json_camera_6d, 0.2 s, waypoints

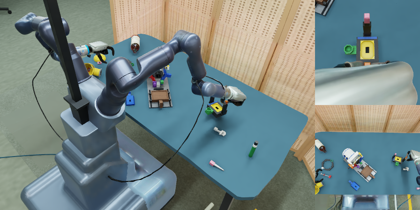R 343 -12 1261, -24 33 91, 89 -30 35, 12, tips -9 95 112, -27 107 145, -30 77 98, -43 78 81, -58 81 72. L -296 -286 1552, 56 63 53, 57 -76 31, 62, tips -1 82 130, 14 130 150, 17 78 90, 32 83 76, 51 85 69. Camera 994, 1 -72 -69
{"right": {"position": [0.343, -0.012, 1.261], "rotation": [-0.387, -0.896, 0.218, 0.889, -0.300, 0.346], "gripper": 0.012, "thumb": [-0.009, 0.095, 0.112], "index": [-0.027, 0.107, 0.145], "middle": [-0.030, 0.077, 0.098], "ring": [-0.043, 0.078, 0.081], "little": [-0.058, 0.081, 0.072]}, "left": {"position": [-0.296, -0.286, 1.552], "rotation": [-0.604, -0.127, 0.787, 0.566, -0.763, 0.312], "gripper": 0.062, "thumb": [-0.001, 0.082, 0.130], "index": [0.014, 0.130, 0.150], "middle": [0.017, 0.078, 0.090], "ring": [0.032, 0.083, 0.076], "little": [0.051, 0.085, 0.069]}}

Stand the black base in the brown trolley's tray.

{"right": {"position": [0.297, -0.040, 1.278], "rotation": [-0.476, -0.862, 0.173, 0.829, -0.374, 0.416], "gripper": 0.000, "thumb": [-0.009, 0.095, 0.112], "index": [-0.027, 0.107, 0.144], "middle": [-0.030, 0.077, 0.098], "ring": [-0.043, 0.078, 0.081], "little": [-0.058, 0.081, 0.072]}, "left": {"position": [-0.296, -0.287, 1.552], "rotation": [-0.605, -0.125, 0.786, 0.564, -0.765, 0.312], "gripper": 0.060, "thumb": [-0.001, 0.082, 0.130], "index": [0.014, 0.131, 0.150], "middle": [0.017, 0.078, 0.090], "ring": [0.032, 0.083, 0.076], "little": [0.051, 0.085, 0.069]}}
